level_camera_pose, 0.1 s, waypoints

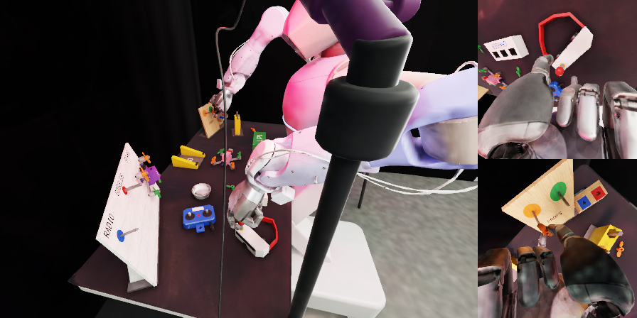R -140 439 1145, -65 61 45, 32 -32 89, 14, tips -47 -78 196, -45 -99 196, -28 -75 101, -8 -76 93, 11 -84 84. L 33 492 411, 27 96 7, -80 26 -54, 60, tips -55 61 198, -54 132 197, -28 79 96, -7 80 91, 13 87 82. Camera 597, 0 55 83, 100 0 0
R465610536435561545532468589014t500500500i500500500m500500500r500500500l500500500 L508623353527596507420526446060t500500500i500500500m500500500r500500500l500500500

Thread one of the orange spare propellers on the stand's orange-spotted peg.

R463610536433560544530468590005 L509623353526596506421525444063t500501500
